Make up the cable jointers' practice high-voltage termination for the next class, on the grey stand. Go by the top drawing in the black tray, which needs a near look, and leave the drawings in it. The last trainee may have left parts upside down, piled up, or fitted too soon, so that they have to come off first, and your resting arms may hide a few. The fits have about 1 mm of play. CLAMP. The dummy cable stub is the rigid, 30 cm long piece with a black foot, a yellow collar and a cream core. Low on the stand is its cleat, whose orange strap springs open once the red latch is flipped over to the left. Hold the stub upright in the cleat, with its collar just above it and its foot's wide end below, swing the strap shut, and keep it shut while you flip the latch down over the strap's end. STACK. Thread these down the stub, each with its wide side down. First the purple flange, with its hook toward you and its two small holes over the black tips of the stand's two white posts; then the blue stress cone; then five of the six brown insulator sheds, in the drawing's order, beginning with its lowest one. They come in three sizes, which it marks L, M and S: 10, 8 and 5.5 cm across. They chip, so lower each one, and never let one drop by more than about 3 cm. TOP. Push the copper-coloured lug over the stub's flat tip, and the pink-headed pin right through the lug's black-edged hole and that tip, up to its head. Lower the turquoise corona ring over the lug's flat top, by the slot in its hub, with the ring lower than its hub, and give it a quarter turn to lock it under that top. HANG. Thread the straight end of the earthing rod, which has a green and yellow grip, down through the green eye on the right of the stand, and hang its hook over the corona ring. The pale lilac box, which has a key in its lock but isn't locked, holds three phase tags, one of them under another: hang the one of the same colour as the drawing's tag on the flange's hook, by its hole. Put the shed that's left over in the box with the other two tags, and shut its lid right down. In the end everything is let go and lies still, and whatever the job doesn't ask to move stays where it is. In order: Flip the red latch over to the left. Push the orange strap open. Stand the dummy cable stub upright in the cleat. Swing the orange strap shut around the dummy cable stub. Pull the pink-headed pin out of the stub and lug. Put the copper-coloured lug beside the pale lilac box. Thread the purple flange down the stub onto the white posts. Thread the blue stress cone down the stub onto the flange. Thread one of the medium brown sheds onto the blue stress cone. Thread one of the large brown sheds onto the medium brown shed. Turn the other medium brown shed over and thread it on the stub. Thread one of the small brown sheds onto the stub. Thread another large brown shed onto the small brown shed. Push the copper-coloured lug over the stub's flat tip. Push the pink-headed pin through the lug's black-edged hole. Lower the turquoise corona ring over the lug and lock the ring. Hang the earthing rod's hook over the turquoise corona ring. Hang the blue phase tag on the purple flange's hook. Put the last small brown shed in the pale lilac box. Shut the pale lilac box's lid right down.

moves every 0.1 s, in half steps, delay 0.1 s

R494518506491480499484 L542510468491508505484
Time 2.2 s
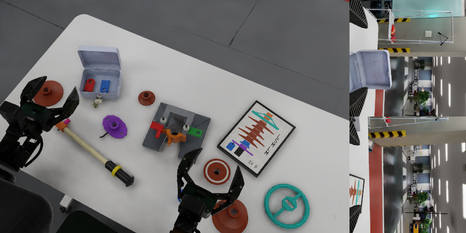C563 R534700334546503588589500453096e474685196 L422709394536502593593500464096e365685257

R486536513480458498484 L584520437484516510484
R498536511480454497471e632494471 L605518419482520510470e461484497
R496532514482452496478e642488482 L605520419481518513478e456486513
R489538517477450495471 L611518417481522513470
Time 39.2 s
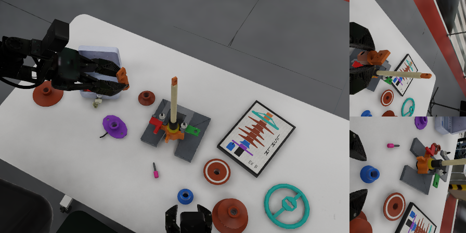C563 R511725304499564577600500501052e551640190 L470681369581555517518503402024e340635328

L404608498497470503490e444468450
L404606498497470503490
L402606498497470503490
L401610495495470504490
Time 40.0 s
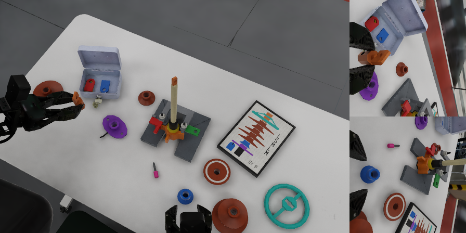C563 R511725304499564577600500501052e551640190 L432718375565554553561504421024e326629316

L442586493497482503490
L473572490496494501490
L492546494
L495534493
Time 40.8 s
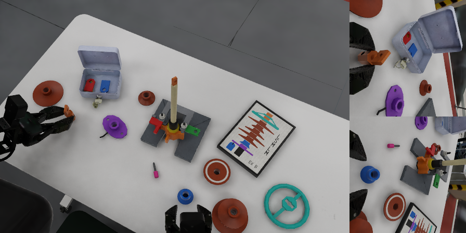C563 R511725304499564577600500501052e551640190 L422736375558556559569504428024e327639313

L500504494
L500504494
L501502496
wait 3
L500500500500500500516
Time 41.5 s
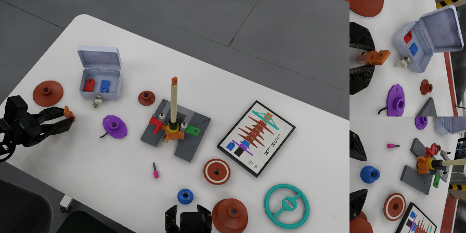C563 R511725304499564577600500501052e551640190 L421736375558556559569504428024e327639313

L500500500500500500516
L500500500500500500513
L500500500500500500506
hold
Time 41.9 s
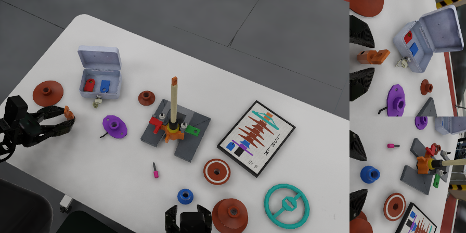C563 R511725304499564577600500501052e551640190 L421737375558556559569504428038e327639313

hold
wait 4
L484476484
L470450470
L469438483499520504507
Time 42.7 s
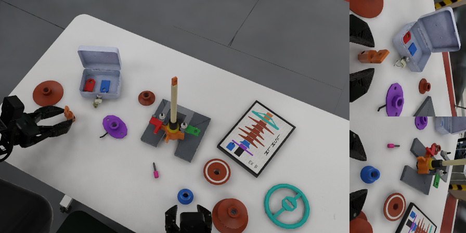C563 R511725304499564577600500501052e551640190 L420733373559555559569503428039e326635313

L477436500496538506507
L489440529498546507513
L508446542500550506510
L544476529502546506508
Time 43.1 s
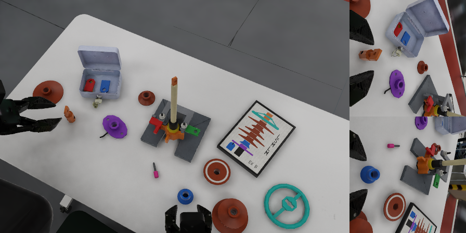C563 R511725304499564577600500501052e551640190 L417722371571560536545501411050e325620316

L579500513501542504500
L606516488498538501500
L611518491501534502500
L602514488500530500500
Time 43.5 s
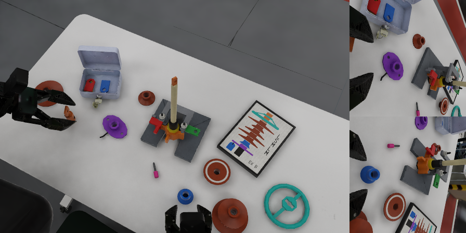C563 R511725304499564577600500501052e551640190 L433726369576564511514501401055e328632317

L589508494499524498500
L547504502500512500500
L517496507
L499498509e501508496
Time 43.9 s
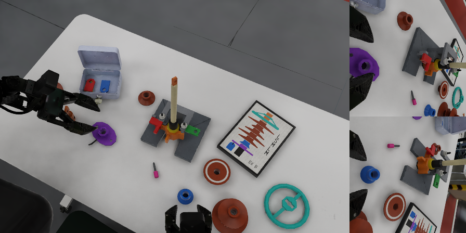C563 R511725304499564577600500501052e551640190 L447728366577564499499500400055e336646320

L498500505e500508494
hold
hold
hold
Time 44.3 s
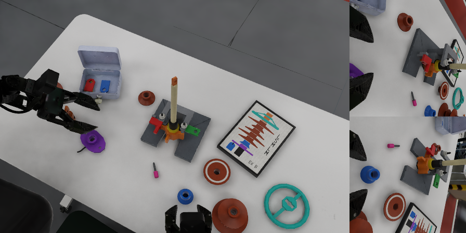C563 R511725304499564577600500501052e551640190 L446728367576564499499500400055e336647319

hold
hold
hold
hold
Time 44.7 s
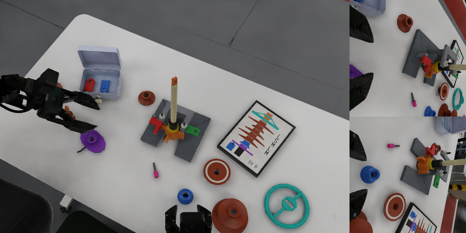C563 R511725304499564577600500501052e551640190 L446728367576564500500500400055e335646319

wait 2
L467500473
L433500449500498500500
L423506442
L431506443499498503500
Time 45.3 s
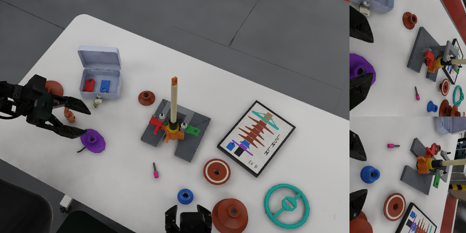C563 R511725304499564577600500501052e551640190 L439727362577564501501501400055e331639317

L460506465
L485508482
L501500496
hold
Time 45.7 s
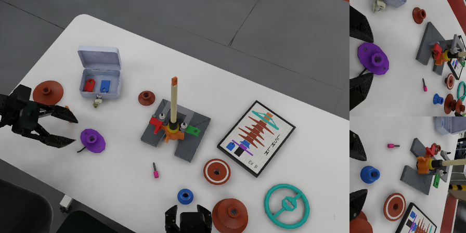C563 R511725304499564577600500501052e551640190 L432728356576565502502500400055e327632316

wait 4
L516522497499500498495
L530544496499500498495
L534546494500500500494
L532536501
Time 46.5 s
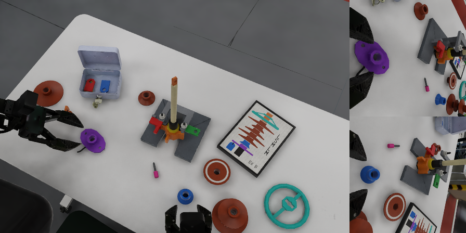C563 R511725304499564577600500501052e551640190 L435734355577564501501500400051e329639315

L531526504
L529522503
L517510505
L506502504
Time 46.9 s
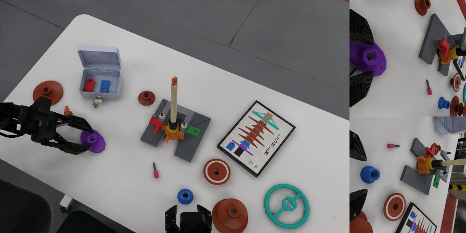C563 R511725304499564577600500501052e551640190 L441739355577564501501500400049e332647314

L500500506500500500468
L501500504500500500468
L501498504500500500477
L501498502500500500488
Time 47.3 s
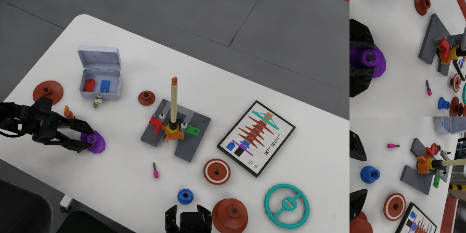C563 R511725304499564577600500501052e551640190 L441739355577564501501500400030e332646315

L501498502500500500488
L500500500500500500488
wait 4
L502466499
L504434501
L516410503502496499490
L528404501502494499490
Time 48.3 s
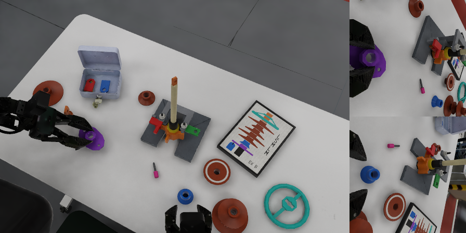C563 R511725304499564577600500501052e551640190 L442731355576564502503499400030e331642316

L547394496502492499490
L559390498502488499490
L566386496503488497490
L567388498504488499490
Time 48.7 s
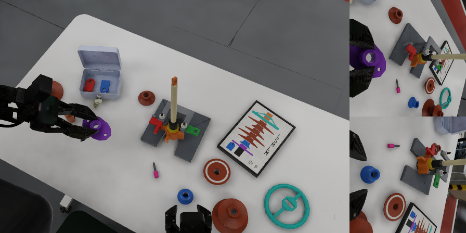C563 R511725304499564577600500501052e551640190 L451711354576565508512499401030e330635319

L569386497504488499490
L572380500505488496490
L572380500504488494490
L572380500504488494490e587556550
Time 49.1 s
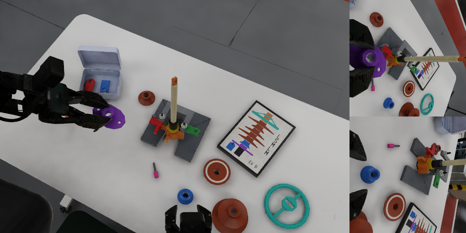C563 R511725304499564577600500501052e551640190 L463690353573566516522499403030e338639325

L572380500505488496490e607544558
L573378504504488494490
L567388504503488497490
L561400500502488499490
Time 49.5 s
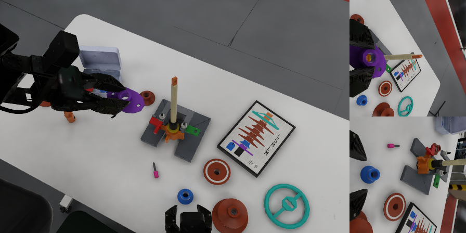C563 R511725304499564577600500501052e551640190 L477668352572565524532500405030e356646335

L539442501
L513480502
hold
hold
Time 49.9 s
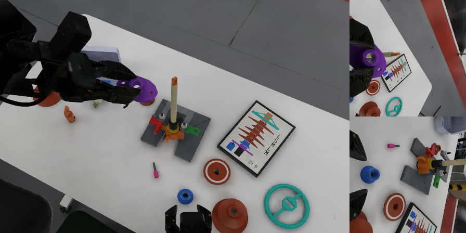C563 R511725304499564577600500501052e551640190 L483657352572564527536500407030e367642342

hold
L532502518
L564500533
L580498535500502500490
L581498537
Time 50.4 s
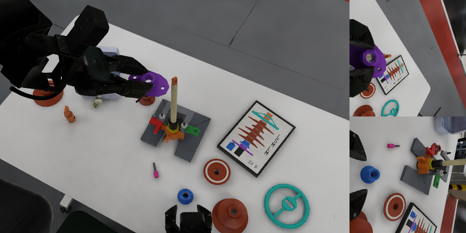C563 R511725304499564577600500501052e551640190 L491658357571564528536501407030e375642343

L562506527
L544514516
L522522507
L506524500
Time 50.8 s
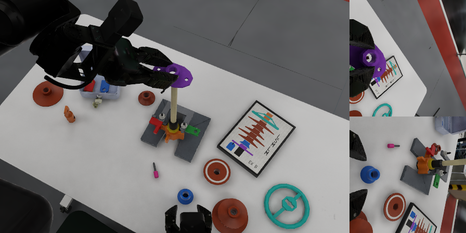C563 R511725304499564577600500501052e551640190 L503659363572564528535501407030e385641345

L501528497e484508497
L501528496e484508497
L497518499
L499508496
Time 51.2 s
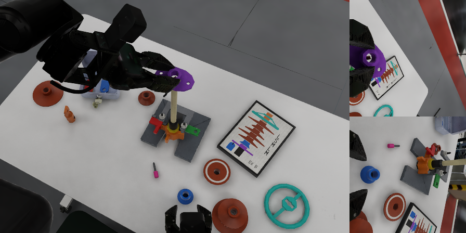C563 R511725304499564577600500501052e551640190 L503663363572564528535501406030e385643344

hold
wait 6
L500514500501502497490
L499528498
L497544497
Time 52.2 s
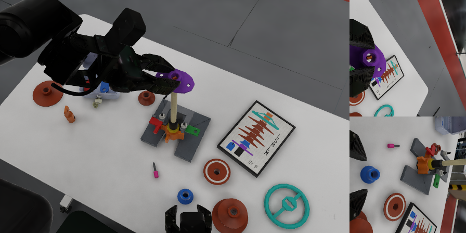C563 R511725304499564577600500501052e551640190 L503666363573563528535501406030e383644343

L499550496
L498576494
L498594494
L494604494
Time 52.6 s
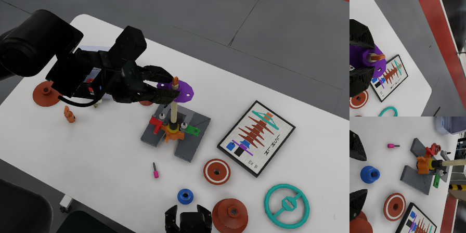C563 R511725304499564577600500501052e551640190 L504678362573562527534501406030e380650340

L494602494
L494598496
L496598495
L495560498
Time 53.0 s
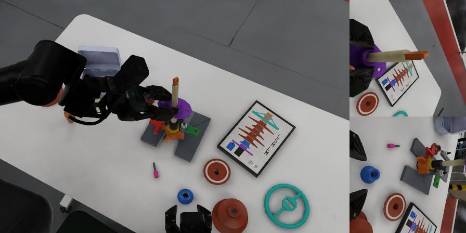C563 R511725304499564577600500501052e551640190 L503697361573562527534501406030e376657336

L496522499
hold
hold
hold
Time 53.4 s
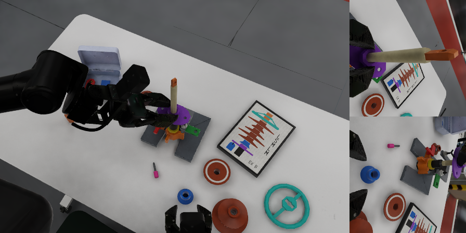C563 R511725304499564577600500501052e551640190 L503702361573563527534501406030e375659334

hold
L498504501
L497510499
L497512497
L496514495
L496516495498502501490
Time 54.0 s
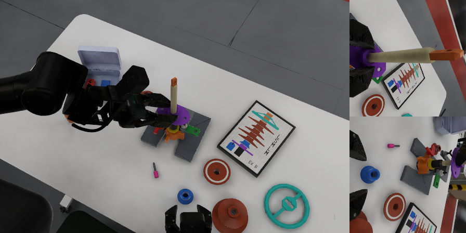C563 R511725304499564577600500501052e551640190 L502703361573563528535501406030e375659334

L495516493
L497514497
L497516497
L497516497
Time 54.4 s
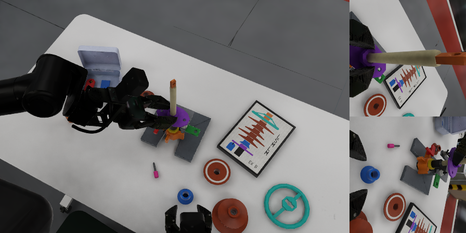C563 R511725304499564577600500501052e551640190 L502706360573563527534500406030e374660333

L497516497
L497516499
L497516499
L497516499
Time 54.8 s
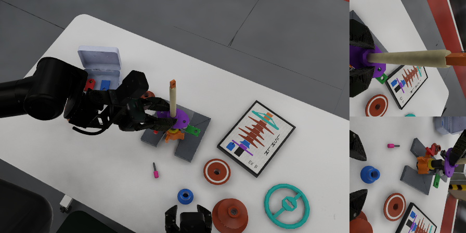C563 R511725304499564577600500501052e551640190 L502708360573563526534500406030e374660333

L499518498
L497516497
L497512499
L497506499
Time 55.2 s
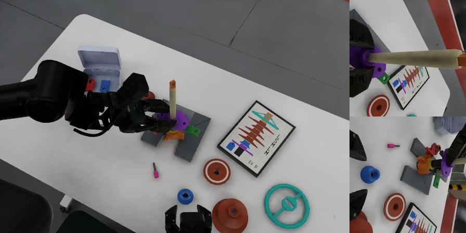C563 R511725304499564577600500501052e551641190 L502710360573563526534500406030e374661332

L497506499
L497506499
L497504499
L497504499
L497504499
L497504499
L497504499
R498520520500500500495 L497504499500500500516
R497540539500500500495 L497504499500500500516
R498542543500500500493 L500500500500502500513
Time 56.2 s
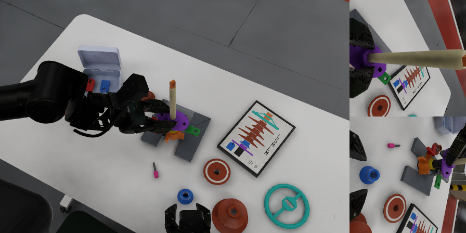C563 R510728306499564577600500502050e549644191 L502711360573563526534500406036e373661332

R501536540 L504494501500502500505
R501530534 L482478496
R502524529 L462460488
R502514516 L457456487
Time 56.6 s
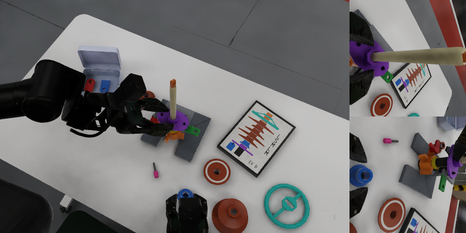C563 R510735314499564577600500501045e546653195 L499709359573564526533500406044e371660332

R502504506 L461462486
R501500502499500498469 L478478491
R500500500500500500469 L495492498
R498500501500500500476
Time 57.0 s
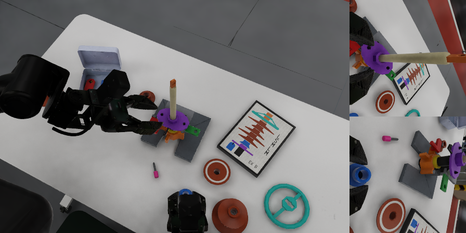C563 R510736315499564577600500501033e546655197 L493703357573564526533501406044e364657332

R500500500500500500487
R500500500500500500487
R500500500500500500487
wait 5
R501462502 L449508518500488500500
R499426504500498500490 L401518537500478500500
R503394527504488499490 L373530549501474502505
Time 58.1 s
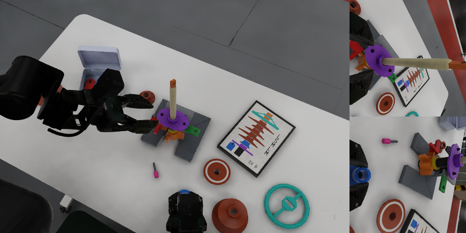C563 R509732314499565576600501501028e547653197 L487703359572563530538500408044e359656330

R505384539504480499490 L372530547501472502505
R510372558503474497490 L370530546499472503506
R507370568503470497490 L369530544499474503500
R510362577506468498490 L367532544499472503500
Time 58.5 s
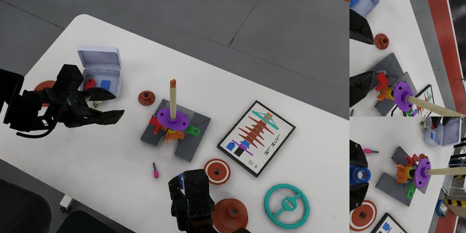C563 R509711321486566574598502518028e553644201 L461708370565563544556500417050e340646323

R509366575506468498490 L368534542499472503500e441434465
R512364576507468495490 L367538538499468504500e454436472
R509366573506468498490e510490588 L366540536498464505500
R510364577506470498490e507484597 L365546532498462505500
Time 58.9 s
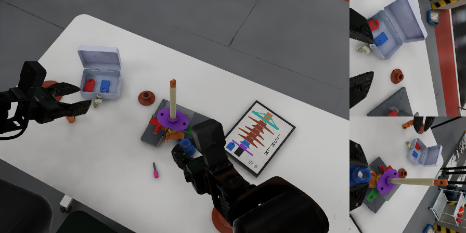C563 R508686334467566568590501543028e557639215 L435713379553562557573499432051e329633317

R509364575506470498490 L365548532499460503500
R505372570504470499490 L364554524497456503500
R505384564502472499490 L364554522496452506500
R504434537502484499490 L391546515497460503500
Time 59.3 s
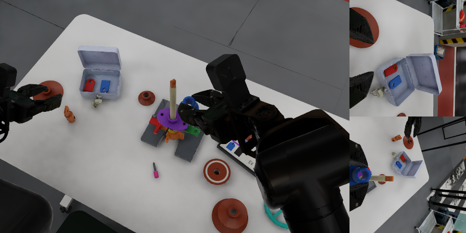C563 R509660348452565559578501563028e558633233 L409721387533563570591499458051e326626316

R505478515 L415536511499470503500
L453522504499484503500
L483510500
hold
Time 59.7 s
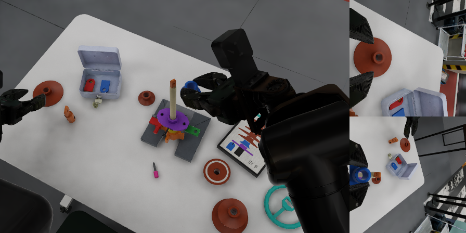C563 R509655351450564558575500566028e557629239 L395726389519564574597500475051e325626315

hold
hold
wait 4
R476498528
R450498556
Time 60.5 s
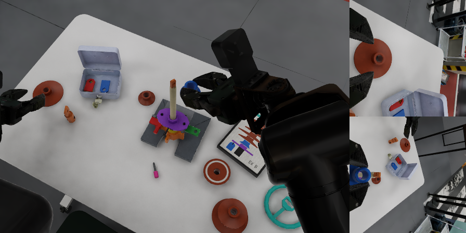C563 R509655352450564558575500566028e557629240 L395727389519564574597501475051e325627315

R446504553
R463510540
R484522520
R493528505
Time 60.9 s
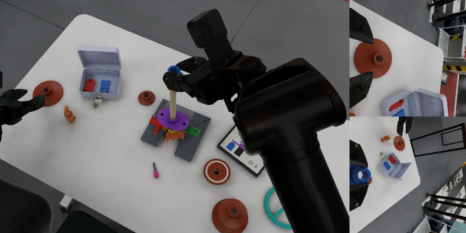C563 R500656361449564558575500566028e553630250 L394727389519564574597501475051e325627315

R502530499
R503528497
R503518497
R501510497
